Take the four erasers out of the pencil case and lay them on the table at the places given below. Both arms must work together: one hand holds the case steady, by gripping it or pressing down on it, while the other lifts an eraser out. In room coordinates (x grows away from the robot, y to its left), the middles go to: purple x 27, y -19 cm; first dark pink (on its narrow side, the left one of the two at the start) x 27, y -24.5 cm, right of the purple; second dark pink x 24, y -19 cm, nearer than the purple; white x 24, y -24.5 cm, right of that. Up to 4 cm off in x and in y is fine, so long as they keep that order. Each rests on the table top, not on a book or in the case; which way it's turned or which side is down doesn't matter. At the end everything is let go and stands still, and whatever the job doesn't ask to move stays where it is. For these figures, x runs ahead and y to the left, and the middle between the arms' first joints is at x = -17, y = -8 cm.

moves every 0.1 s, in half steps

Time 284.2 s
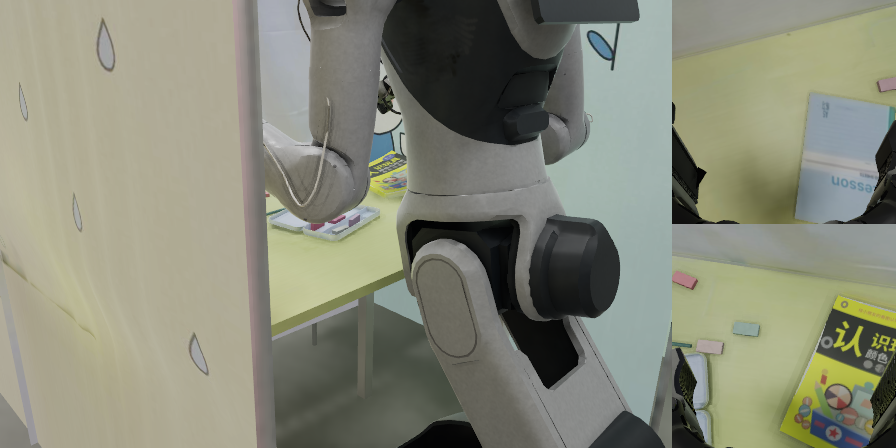C520 R509569636434557549561503579121e603565555 L407567537463559572589499546121e495561461

R493504489500498498460 L515508503499502494460
R487508478500498498460 L530514503497504488460
R475512463499494496460 L547524508497506478460
R468516450499492494460 L559530509496508472460e489494468
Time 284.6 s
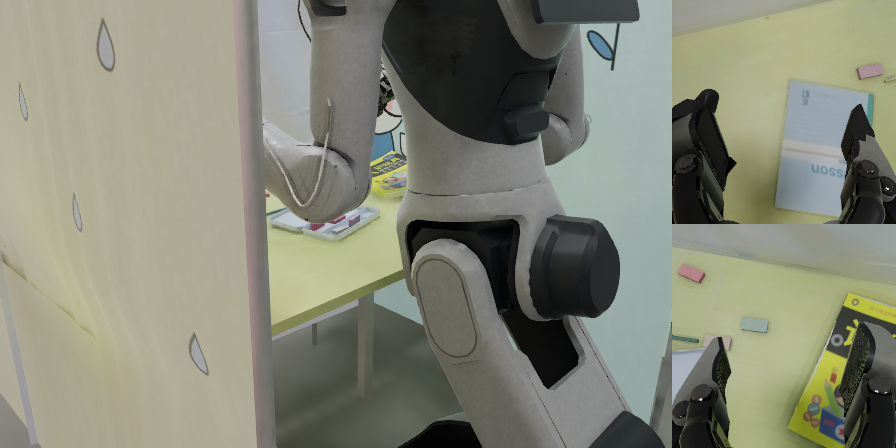C520 R506571631434558547559501581071e602565554 L414570538473563572589489544070e495561460

R465516444501490494460 L564532510495510470460e481492455
R464518443500490492461 L565538506493512471460
R466518442498488490476 L563538508493512471460
R464516443498486490489 L563536508495510470468e482490467
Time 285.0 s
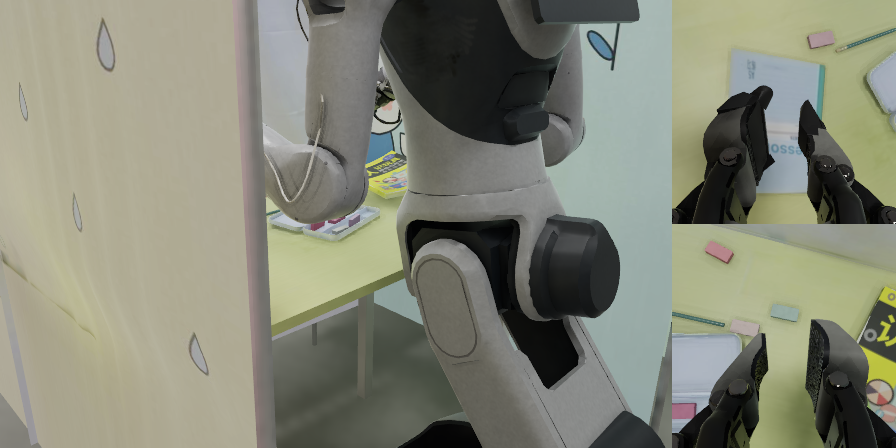C520 R499574620435563542553498585025e601566553 L427577541493570571588471537008e493560455

R465516446499484488500 L562534510495510470485e476488458
R463518445501482485500 L563540504491510471500
R463516447501480485500 L565536506493510471500
R463514445499478486500 L563534508495510470500e480490476
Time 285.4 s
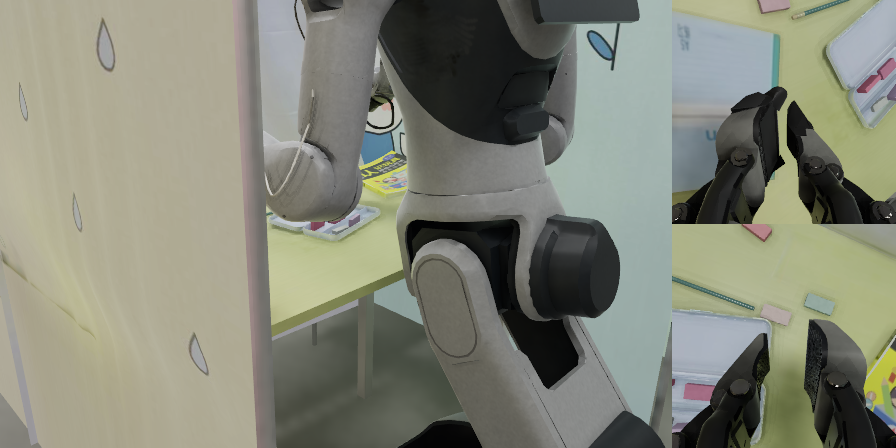C520 R492578608437570533540493591024e597566555 L440583542513571569582453533000e490559451

R466514450500478484500 L564534510495510468500e471486470
R469512454500478484500 L562538502491512471500
R470510458500478484500 L565536506493510471500
R470510460500478484500 L562532510495508470500e479492490
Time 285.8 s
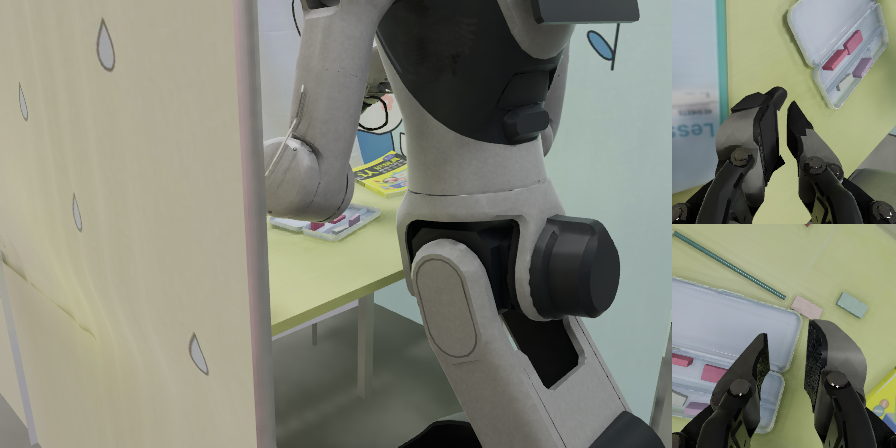C520 R487581599442578524524489596024e590566558 L454590544534569564572437529000e487557448

R473510461500478484500 L564532510495510468500e473488488
R473510463500480484500 L561536505493512471500
R476508467500480484500 L561534508495510470500
R478506468498478484500 L564532510495510470500e479496505
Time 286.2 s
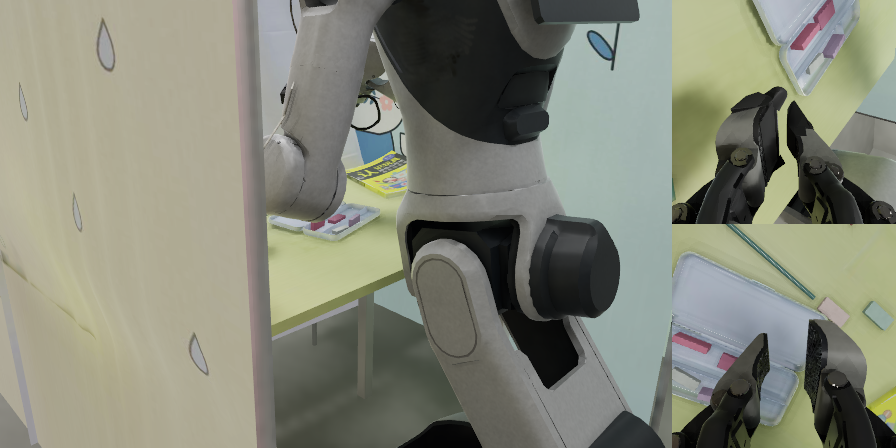C520 R481584589448584513508490599024e584564566 L467597546553561559558423527000e484557449

R482504475500478484500 L564532510496508472500e473492498
R495508507512478479500 L561536505493508477500
R490506502508478482500 L561534508496508481500
R489504496507480484500 L558528511498506484500
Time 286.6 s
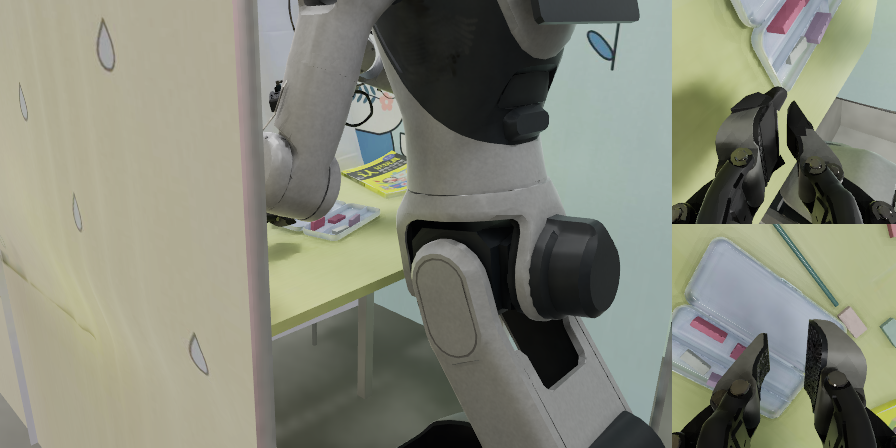C520 R479585585457590506490489599024e580553591 L479603547565553554547416526000e482556450

R494502499504488489500e477454552 L538518506498504490500e479490490
R496502501504492491500e480464539 L530514505e469486482
R497502503504490491500 L526520498498502498500
R495502497503490493500 L531516501
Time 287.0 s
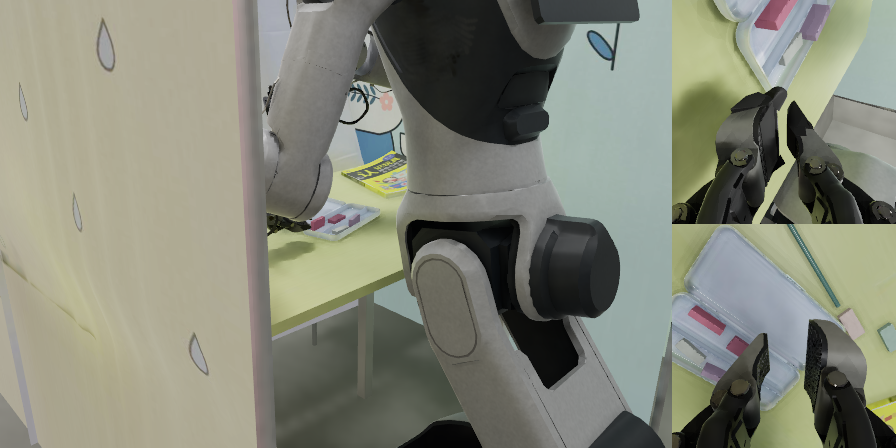C520 R478586585463593505482488598024e576546599 L486606549568551553544414526000e480555449

R495500495501494494500 L525512502499502496500e484492493
R497502495499494494500e486466530 L521510501e476490493
Re493466530 L507510496
R499502504504490491500
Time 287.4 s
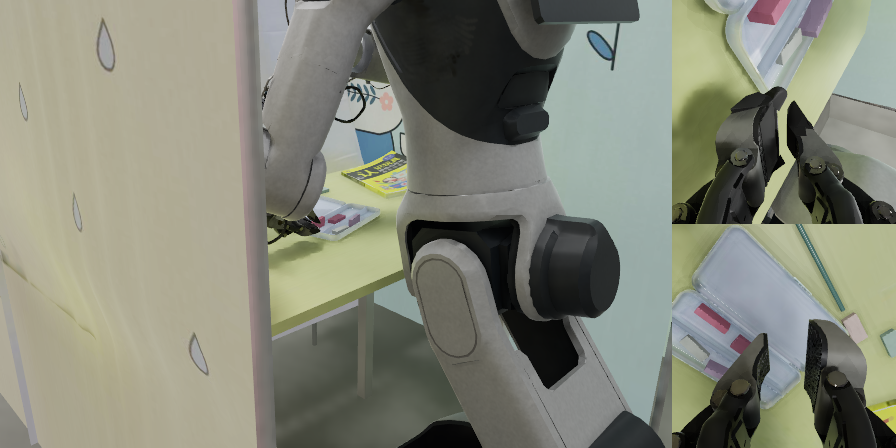C520 R478586583467594502477489597024e573541603 L489608549569550552543413526000e477554448

R497504497503482485500
R492502492500480484500e460462515 Le478488493
R492500492500480484500e457452520 Le474486494
R492498500502480483500
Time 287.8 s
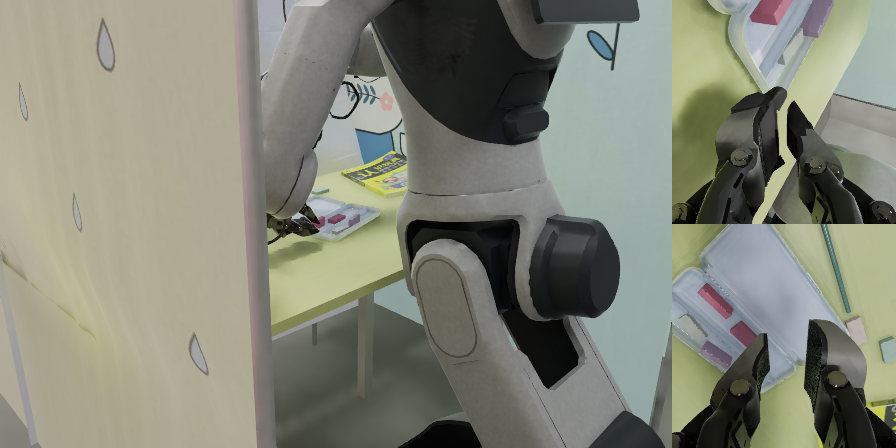C520 R477587581479598498462494592024e566534605 L489608549569550552543414526000e475553447

R493498497502480483500
R496500499502478483500
R496500501502478483500
R497498503502480483500 Le480488494
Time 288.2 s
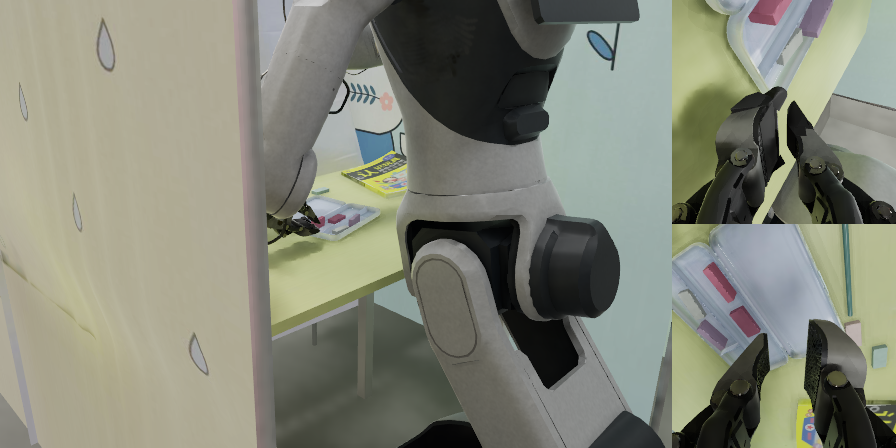C520 R477588580492600495447500585024e558526607 L489608549569550553543413526000e475553447

R497498505502480483500 Le478488495
R497498505502488491500
R497498505
hold
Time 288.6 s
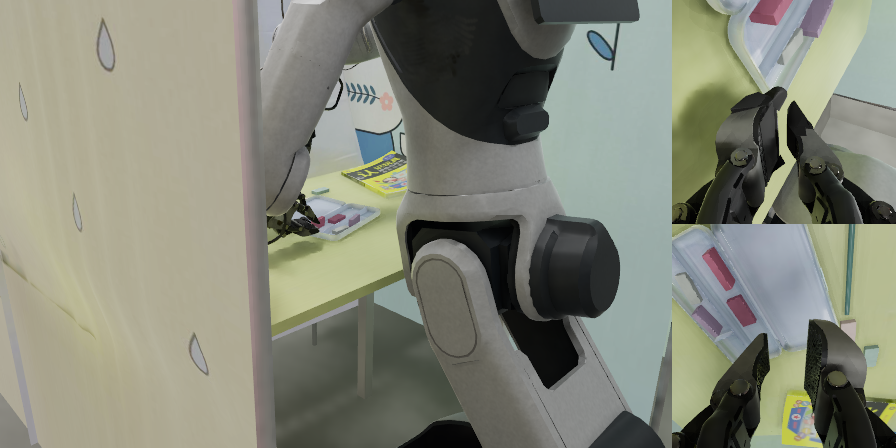C520 R477588580498600496442502581024e554521607 L489608549569550552543414526000e473552447

hold
hold
hold
Re494472510
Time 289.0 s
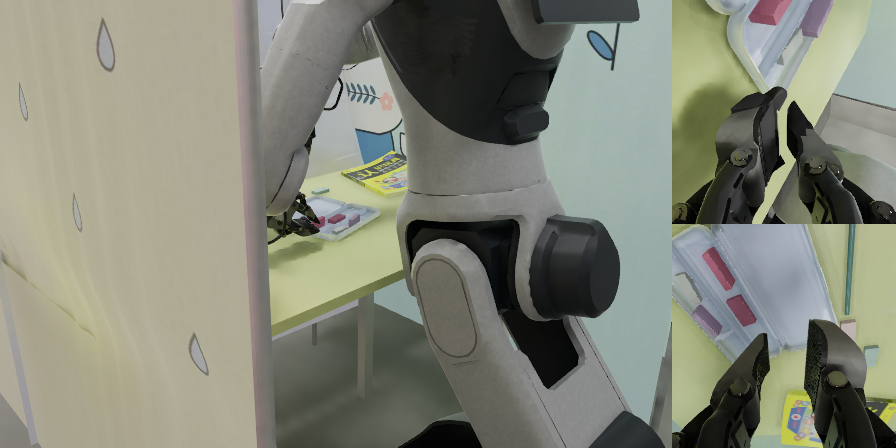C520 R477588580498600495441503581024e554520607 L489608549569550552543414526000e472551447

Re489444515
R500498510e485428516
R500498508e484424512
R501500506e481418506
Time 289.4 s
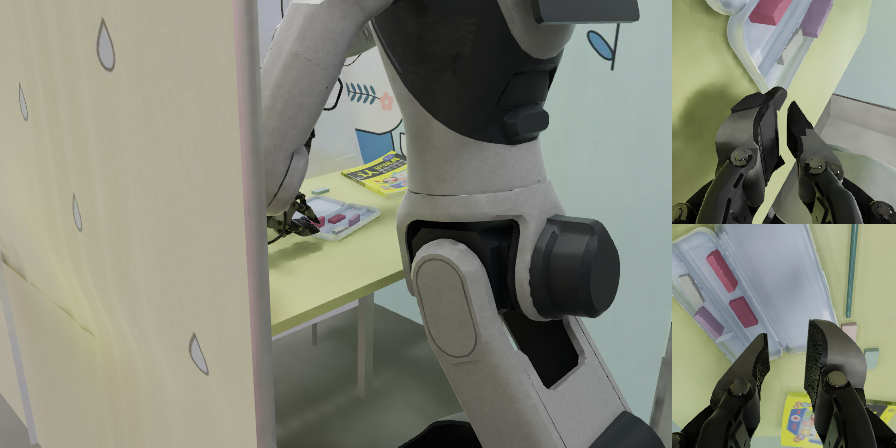C520 R477588579498600495441502580024e551509609 L489608549569550552543414526000e472551447

R502500508e478410501
R502500510e476406495
R503500514e475404487
R503500514e473404480
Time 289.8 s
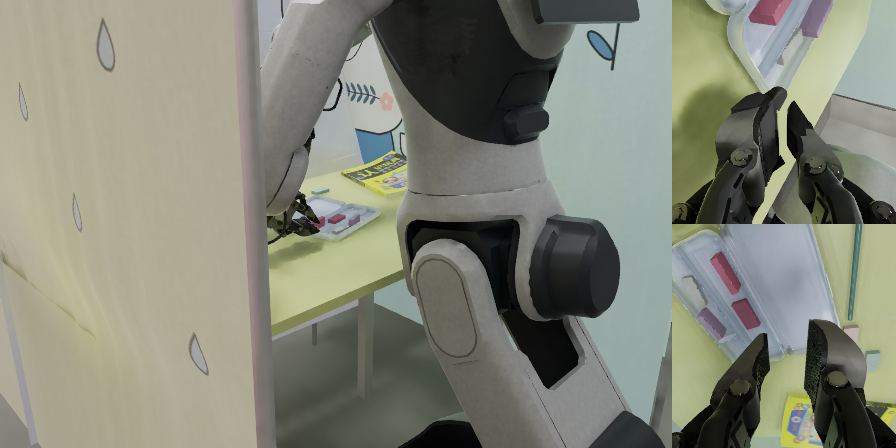C520 R477588579498600495440503580024e547496608 L489608549569550552543414526000e472551447

R502498516e471406472
R501498514e469408464
R501498514e469412456
R500498516e468416450
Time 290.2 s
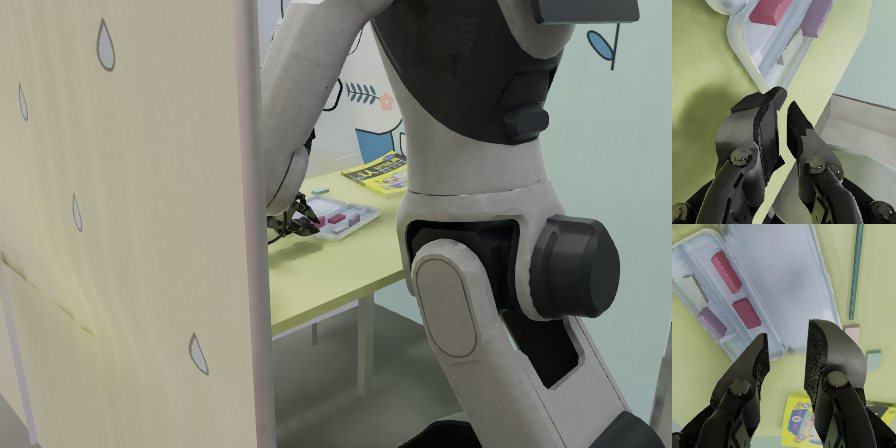C520 R477588578498600495440503580024e543484603 L489608549569550552543414526000e472551447

R500498516e468420442
R500496516e470430441
R497496515
R496496511
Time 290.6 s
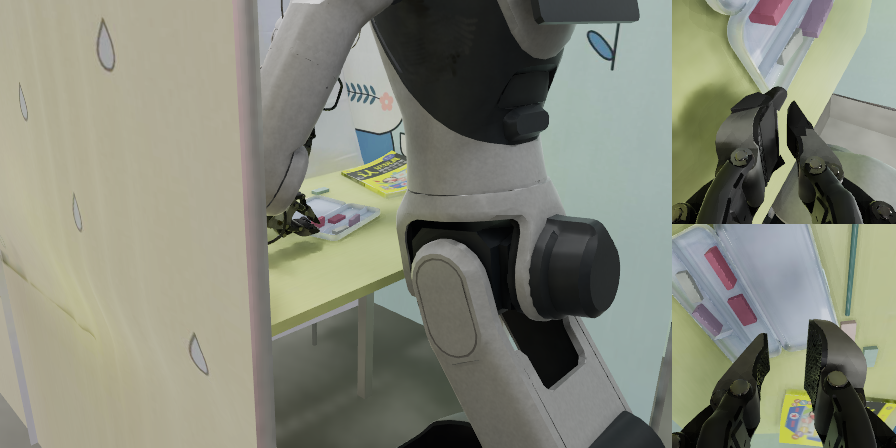C520 R477588580498600496440502580024e539475596 L489608549569550552543414526000e472551447

R499498504
R499498504
hold
hold
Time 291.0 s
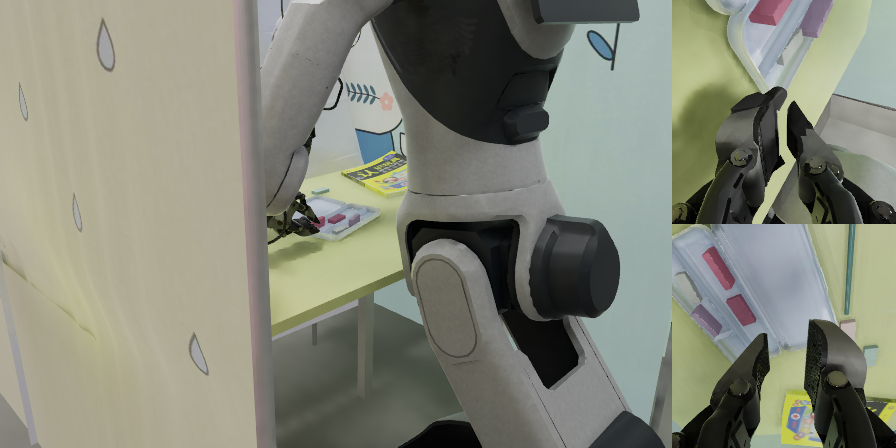C520 R477588580498600496441502581024e538473595 L489608549569550552543414526000e472551447

hold
hold
hold
hold
R516514496498494502500 L510500508
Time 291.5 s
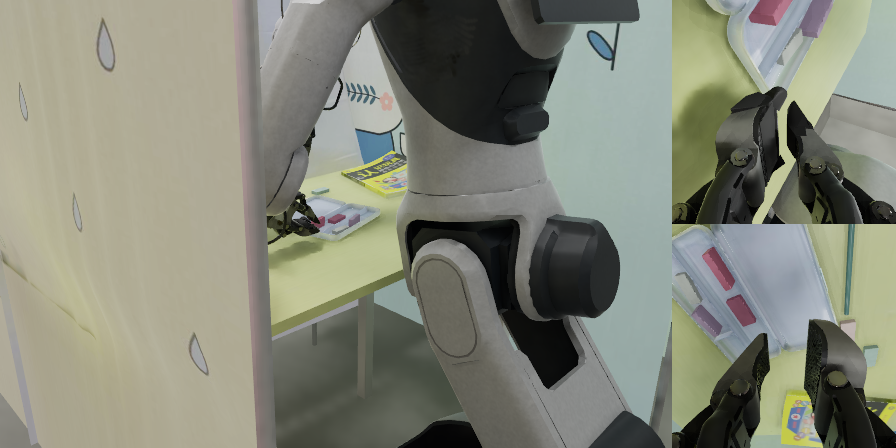C520 R477588580497600496441502580024e538473595 L489608549569550552543414527000e472552447

R533528492497486503500 L520500514
R552542492497480503500 L526500517
R555546491495476503500 L526500517
R559548490494478501500 L522500515
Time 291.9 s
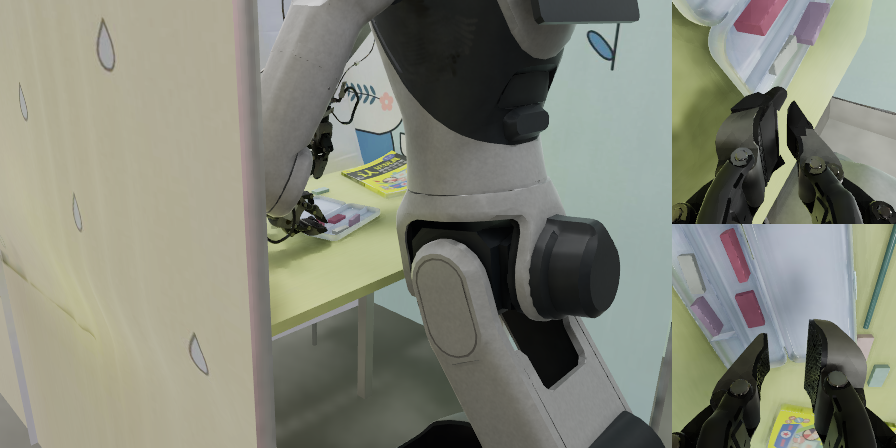C520 R486596578495600492429502570024e540474597 L493609552569550552543414527000e474553448

R554544492494480501500 L519498512
R537530493496486501500 L512498509
R530526495498490500500 L510498506
R523526495498490502500 L507500505
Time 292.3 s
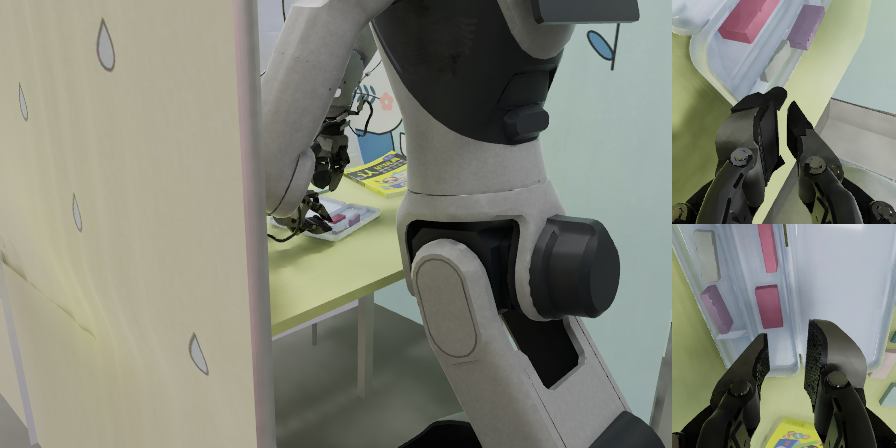C520 R493602577494599489421502562024e542476600 L495609553569550552543414527000e474553449

R524526497496492501500 L507500505
R518520498496494501500 L507500505
R514516499498494500500 L505498505
R512512497 L505498503
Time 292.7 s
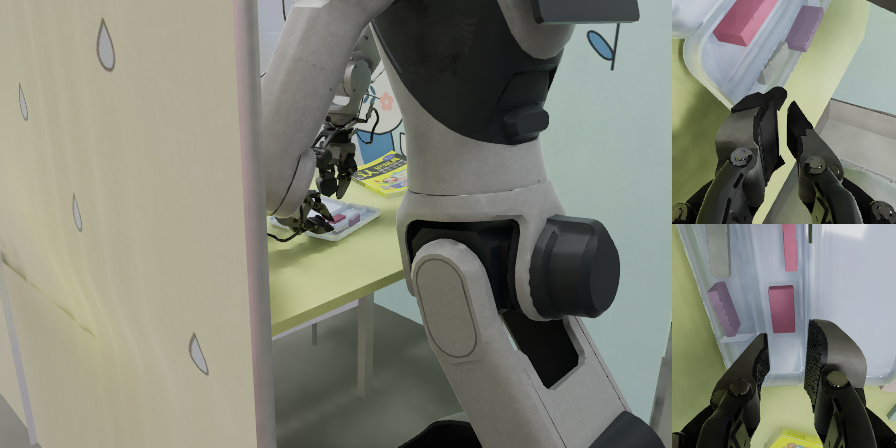C520 R497606576494599487418502557024e542478601 L496609554569550552543414527000e475553449

R508512500500496502500 L503498503
R506514501498494502500 L505500503
R508516498 L505500503
R506514501500498500500 L505500503
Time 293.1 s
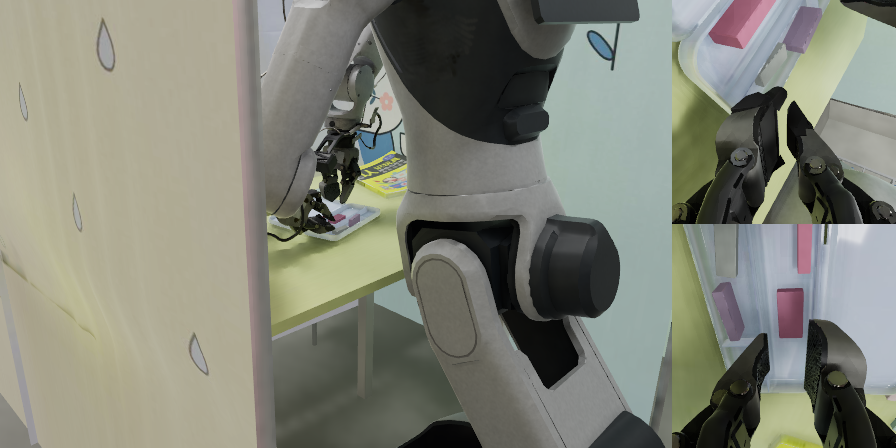C520 R498608576494599487416502555024e542479601 L497609554569550552543414526000e475554449

R502508502
hold
hold
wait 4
L500506500
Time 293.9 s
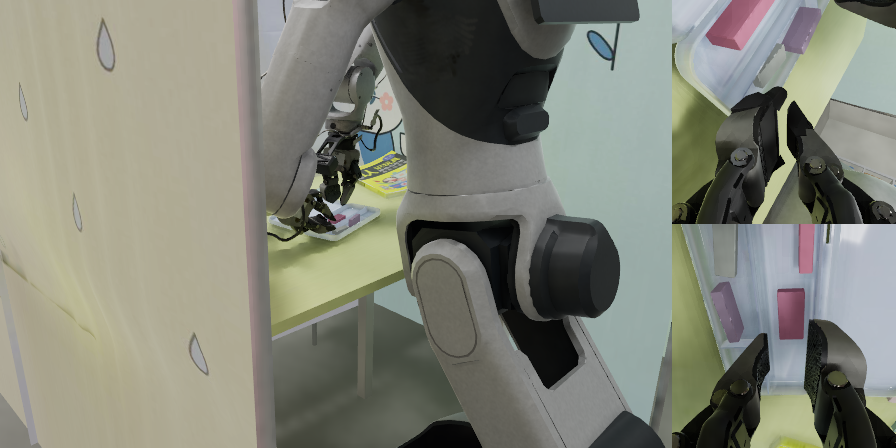C520 R498609576494599487416502554024e542480601 L497609554569550552543414526000e475554450

L500512500
L500516500
L500514500
L498510498
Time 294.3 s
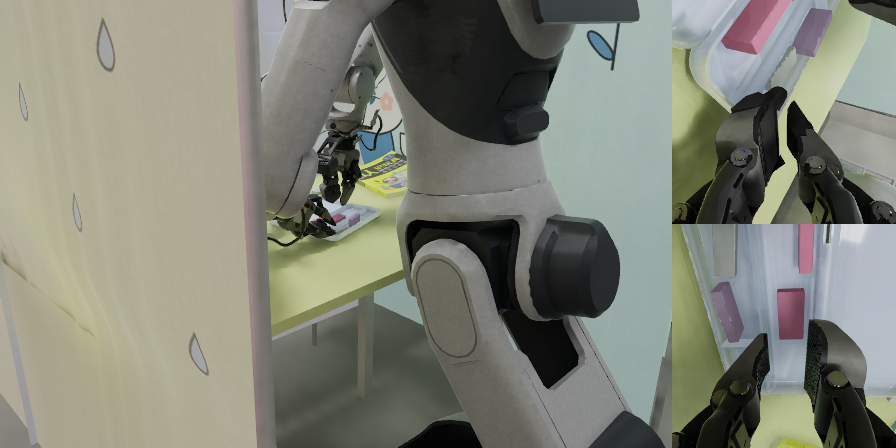C520 R498609576494599487416502554024e542480601 L497612554569550552543414526000e475554450

L498508498
L496508499
L495508497
L497508497
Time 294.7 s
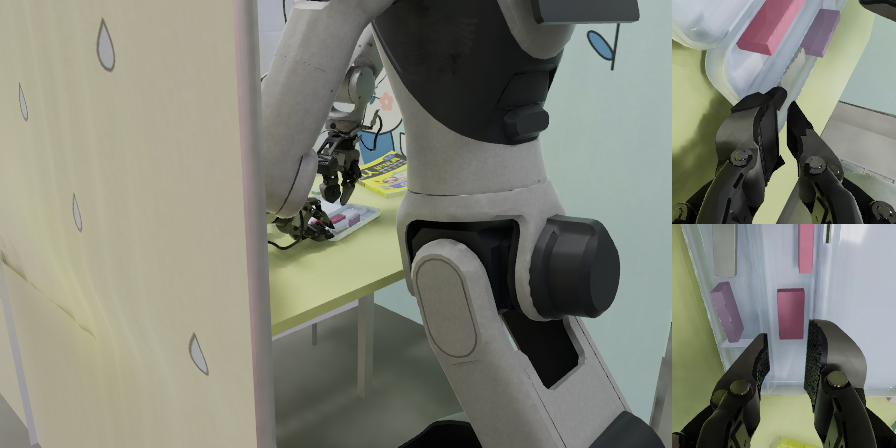C520 R498609576494599487416502554024e542480601 L496613554569550552543414526000e475554451

L497508497
L497508497
L495508497
L500500500
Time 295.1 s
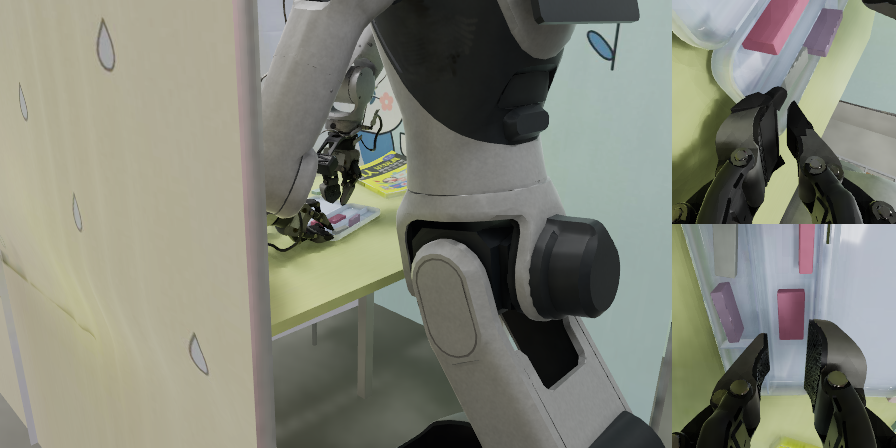C520 R498609576494599487416502554024e542480601 L496614554569550553543413526000e475554451

hold
hold
hold
L500504498
L497506497
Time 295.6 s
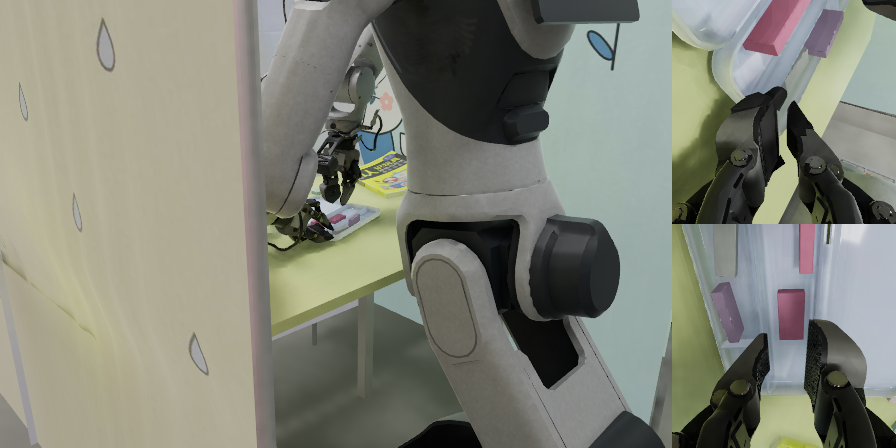C520 R498609576494599487416502554024e542480601 L496614554569550553543413526000e475554451

L497506497
L497506497
L497506497
L497506497
L497506497
L497506497
L498506498
L498506498
R498516502498498500500 L497506497
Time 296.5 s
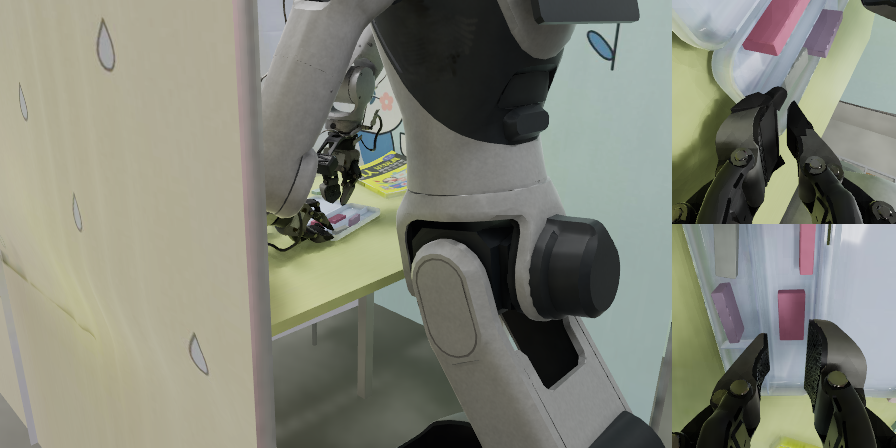C520 R498609576493599487416502554024e542480601 L496614554569549553543413525000e475554451

R497530505 L497506497
R500530502 L499506496
R502522498 L499506496
R502516498 L497506497
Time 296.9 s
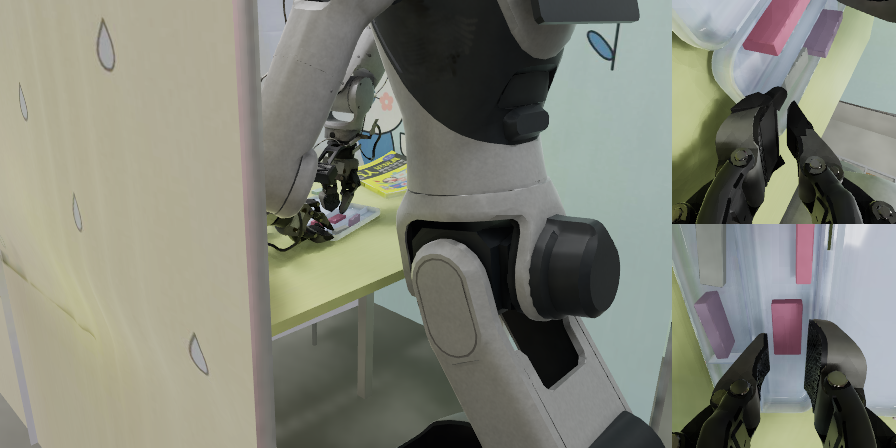C520 R498614576493599486416502554024e541484601 L496614554569549553543413525000e475554451

R502516500 L497504497
R502512498 L499504496
R502510498 L499506496
R500506498500498500476 L498506498
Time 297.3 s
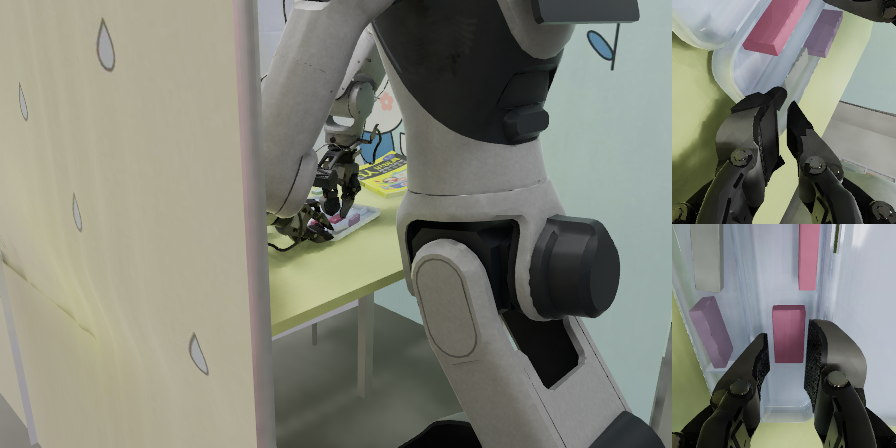C520 R498616576493599486416502554021e541486601 L496614554569549553543413525000e475554451

R500502500500500500476 L498504498
R500500500500500498482 L499506496
R500500498500500498482 L499506496
R500500498500500500482 L499504496
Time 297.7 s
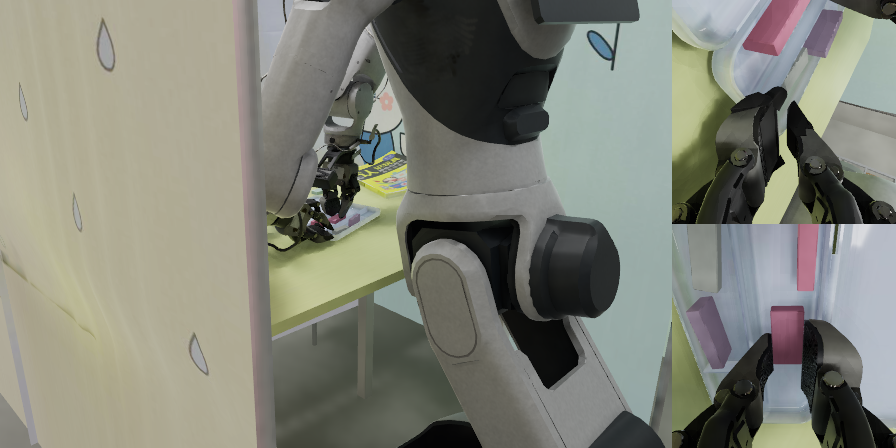C520 R498617577494599486416502554019e540486601 L496614554569549553543413525000e475554452

R500492498 L499504496
R500482500 L497506497
R500462500 L497506497
R500448500 L499504496
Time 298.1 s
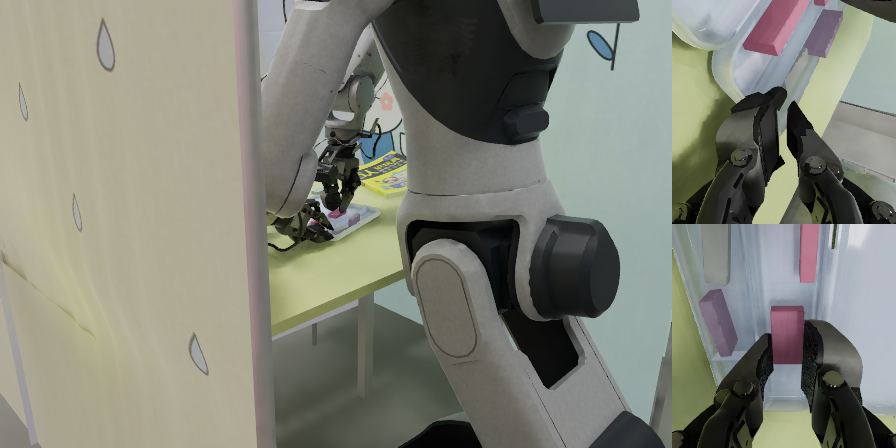C520 R498612576494599486416502553019e541483601 L496614554569549553543413525000e475554452

R498464500 L499504496
R496486501 L499504496
L499506496
L499506496
L499504496
L499504496
L499506496
L499506496
L499504496
R501496524 L499504496
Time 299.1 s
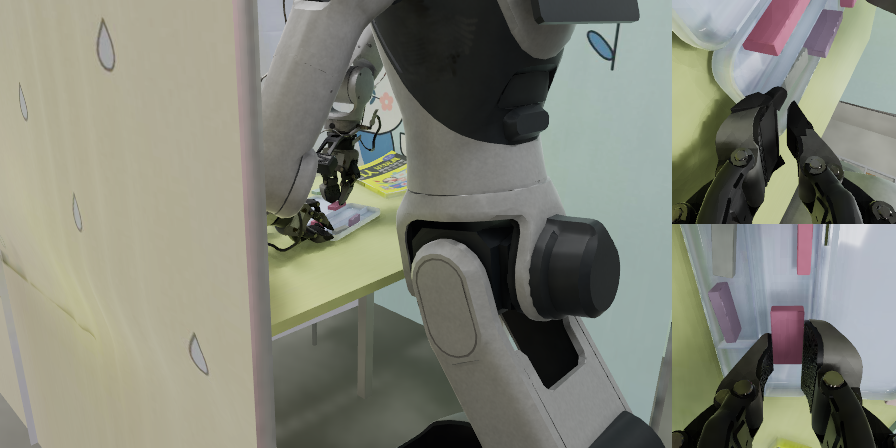C520 R498609576494599485415503553019e543480602 L496614554569549553543413525000e475554452

R503490549 L497504497
R502486569 L499506496
R501486576 L499506496
R501488578 L499504496
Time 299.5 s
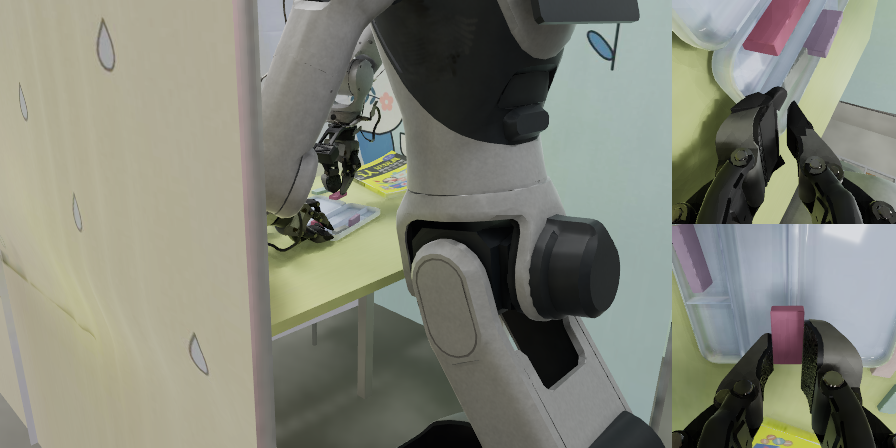C520 R499606589494599485415503553019e546478605 L496614554569549553543413525000e475554452

R502490580502504502490 L499504496
R501490578 L499504496
R503492577 L499504496
R502508571 L499506496
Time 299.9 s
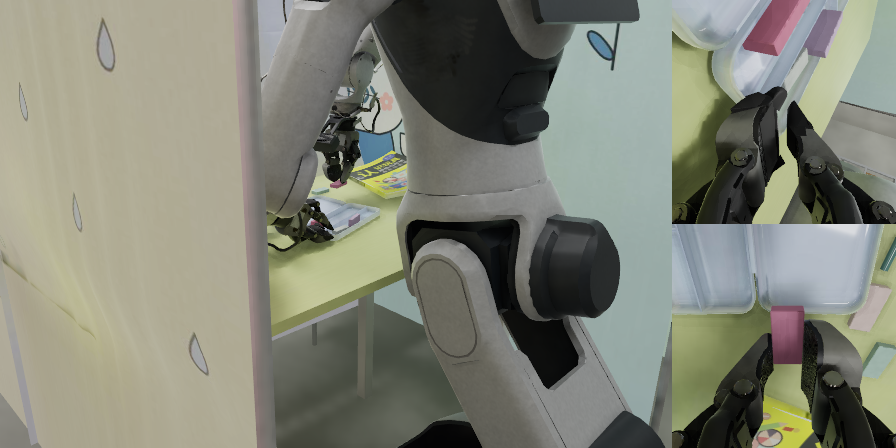C520 R499605604493599486416502554019e550479608 L496614554569549553543413525000e475554452

R503522567 L499506496
R504546536 L499504496
R503558514 L497504497
R506542499 L499506496
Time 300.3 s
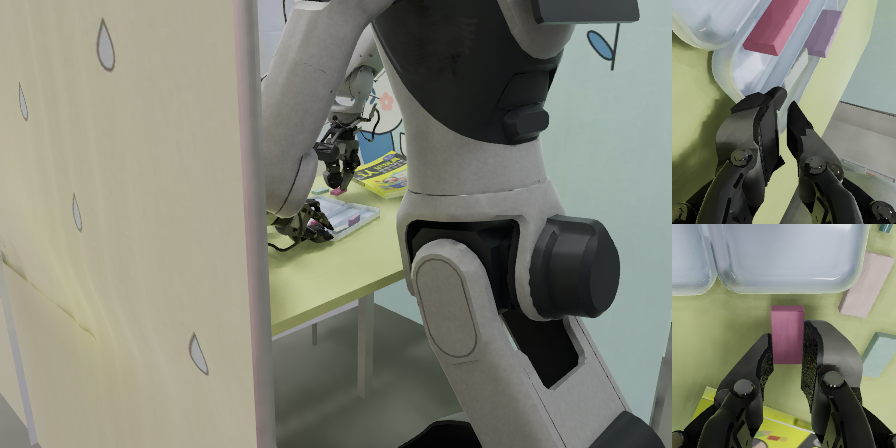C520 R499612610493599486416502555019e550486609 L496614554569549553543413525000e475554452

R504526499 L499506496
R498520500 L499504496
R500518498 L499504496
R502516498 L499506496
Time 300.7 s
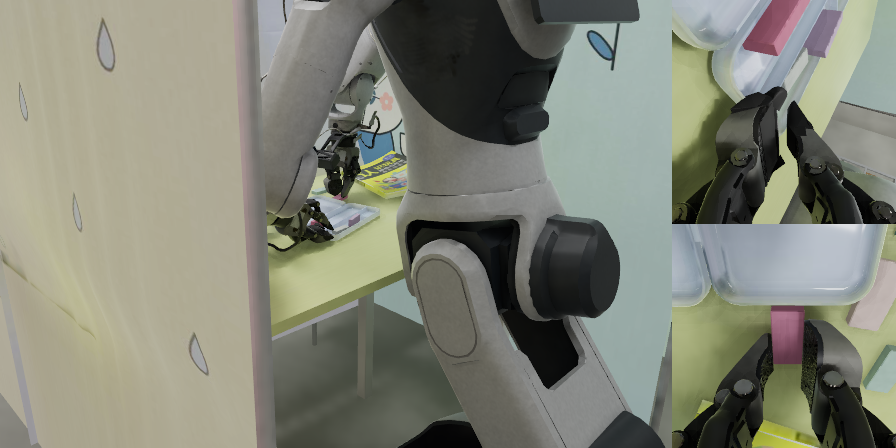C520 R499616610493599486416502555019e549489609 L496614554569549553543413525000e475554452

R500510500502500500514 L499506496
R502504500502500500507 L499504496
L499504496
L499506496
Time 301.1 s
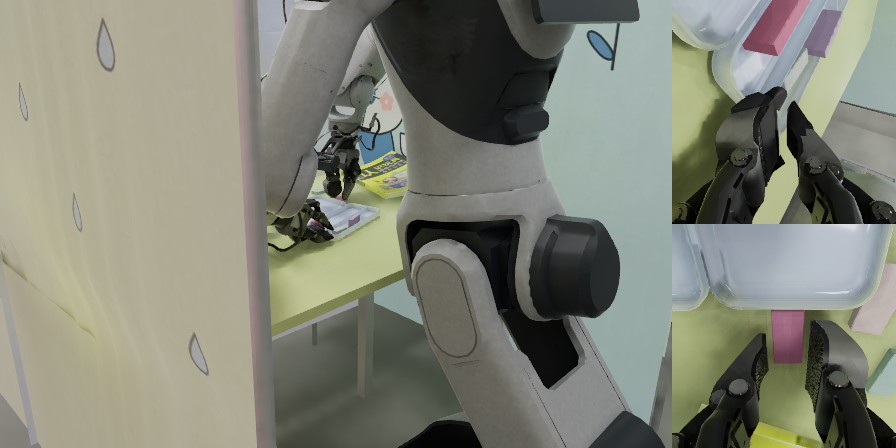C520 R499617610493599487416502555026e549489609 L496614554569549553543413525000e475554452

L499504496
L499504496
R500490502 L499506496
R500478500 L499504496
R498460500 L499504496
R500448502 L499506496
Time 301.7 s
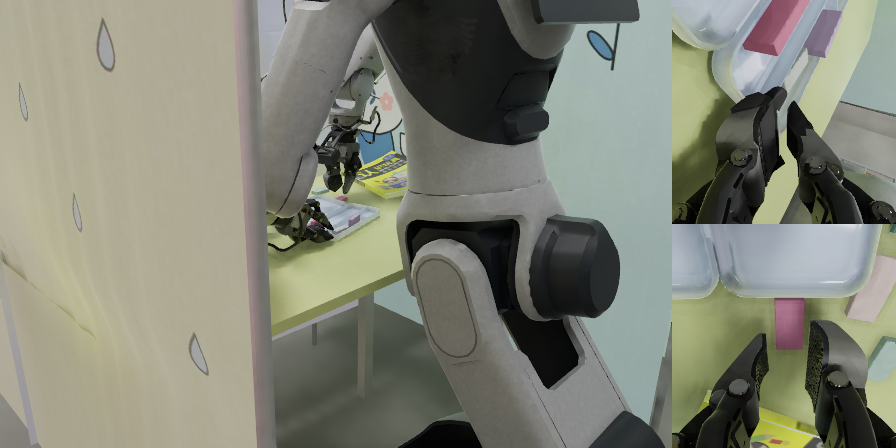C520 R500612610494599487416502555025e549486609 L496614554569549553543413525000e475554452

R497464503 L499504496
R498486502 L499504496
L499506496
L499506496
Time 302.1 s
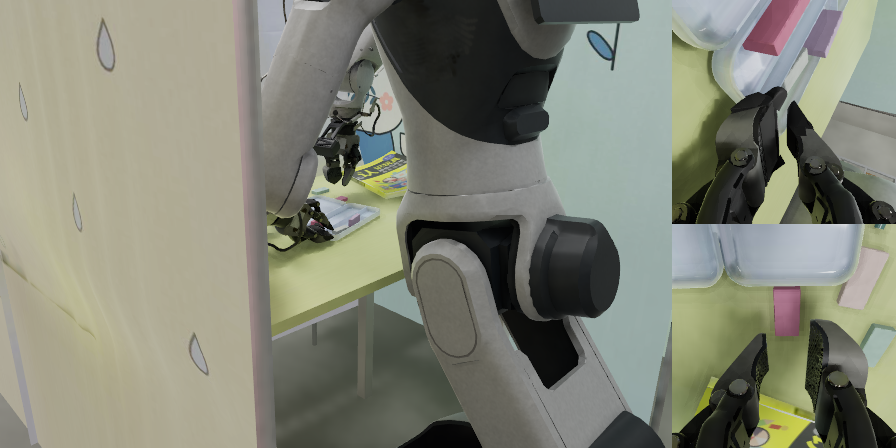C520 R499609610493599487416501555025e550482609 L496614554569549553543413525000e475554452

L499504496
L499504496
L499506496
L499504496
R502500475498498500500 L499504496
R507500451496496501500 L499506496
R511498434494494501491 L499504496
R513498429495494503491 L499504496
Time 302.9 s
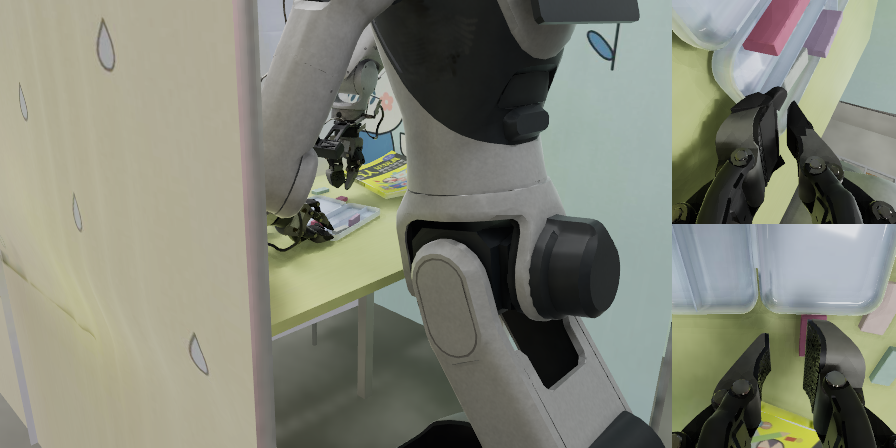C520 R501608601493599484415502553020e551481609 L496614554569549553543413525000e475554452

R512498426495494503494 L499506496
R513500423494492501500 L499504496
R514500425494492501500 L499504496
R514498425494494501500 L499506496
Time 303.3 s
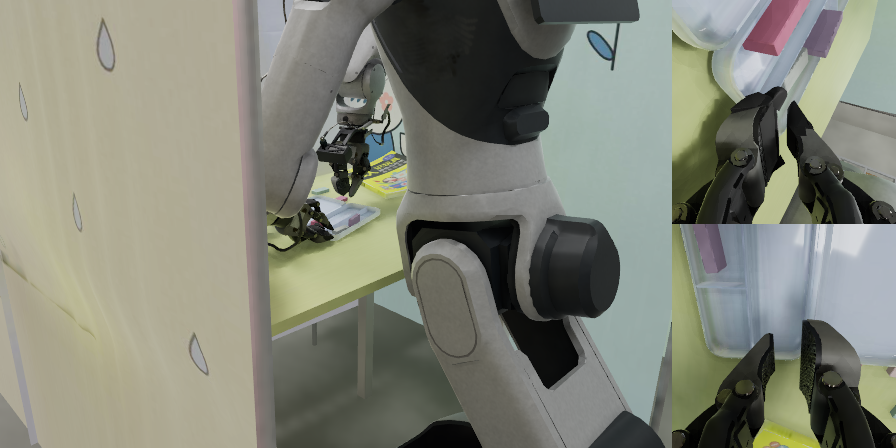C520 R504608586492598480413502549017e550479608 L496614554569549553543413525000e475554452

R508498455 L499504496
R506500462496496501500 L499504496
R505500460498496502500 L499506496
R508500453498494502500 L499504496
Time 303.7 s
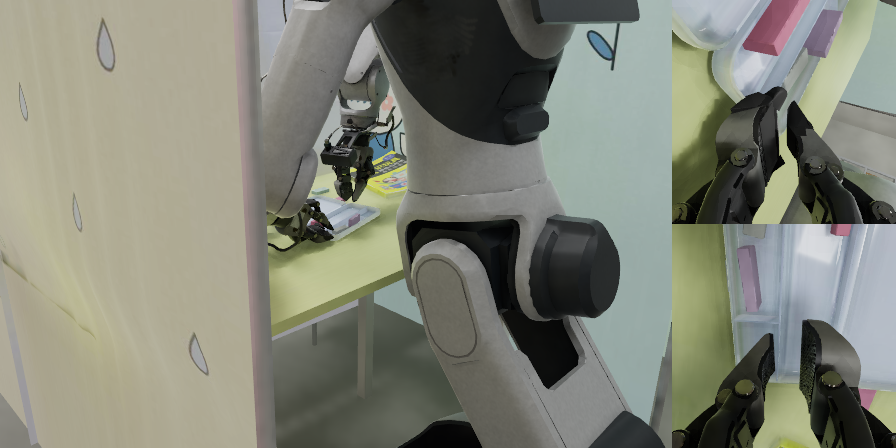C520 R505608578491597478411502546017e549479607 L496614554569549553543413525000e475554452

R505500468 L499504496
R505502476 L497506497
R503504479498498500500 L499504496
R505504476 L499504496
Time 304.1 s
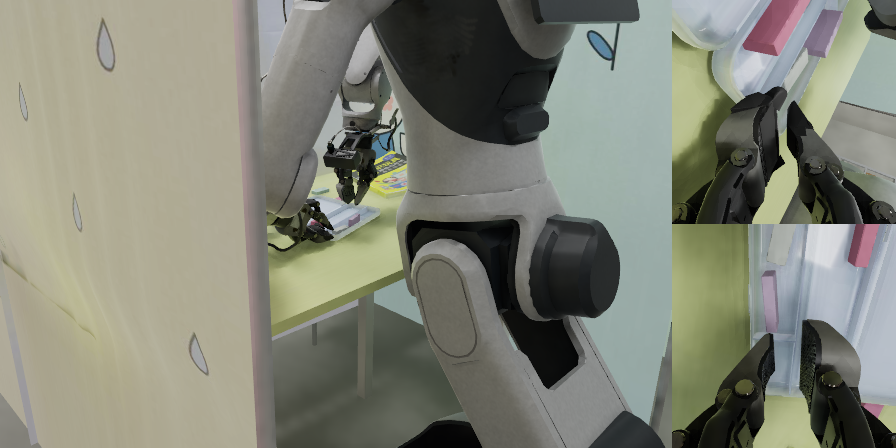C520 R506608573491597477411502545017e548479606 L496614554569549553543413525000e475554452

R504504481 L499506496
R502504483 L499506496
R502504483 L499504496
R502504483498498500500 L499504496
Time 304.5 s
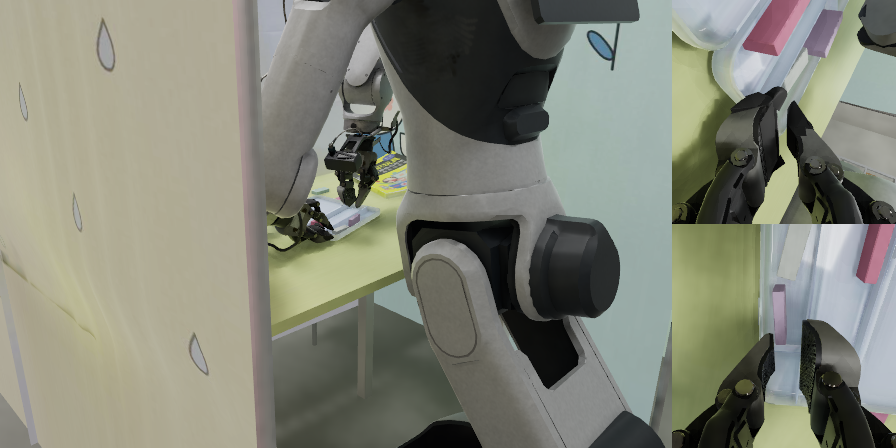C520 R507609570491597477411502545017e547479606 L496614554569549553543413525000e475554452

R504504483 L499506496
R502502489 L499506496
R501502494 L499504496
L499504496
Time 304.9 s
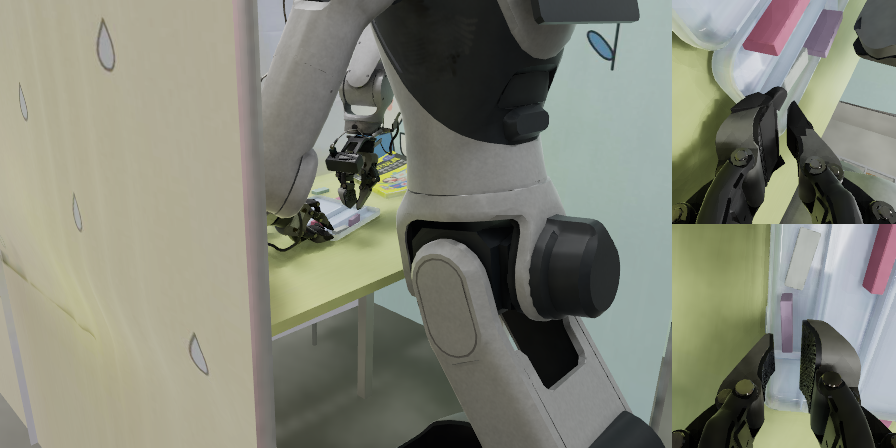C520 R507609568491597476410502544017e547480606 L496614554569549553543413525000e475554452

L499504496
L499504496
L499506496
L499506496
L499504496
L499504496
R500508502 L499504496
R503514503 L499504496
R503518503 L499506496
R500518502 L499506496
